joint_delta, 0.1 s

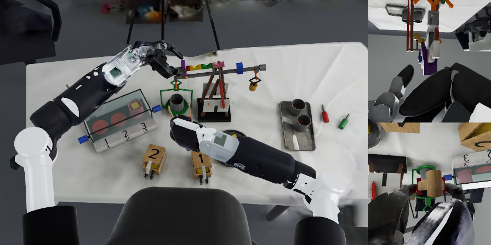R joints -55 -24 55 -95 103 -28 24, 413 9 112, 71 21 -67, -24 97 6, 46, tips 20 -7 149, 13 58 148, 0 30 93, -13 21 91, -33 33 93. L joints -93 37 -82 -55 64 34 -19, 527 16 243, 16 -91 -38, 98 18 -2, 40, tips 19 5 149, 29 66 138, 28 31 78, 40 30 74, 52 32 72. Camera 2 2 895, 48 1 -88, 1 -100 0

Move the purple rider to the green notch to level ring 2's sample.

R500500500500500500500506t500500500i500500500 L501495500504500500503473t499508498i500492498m500500500
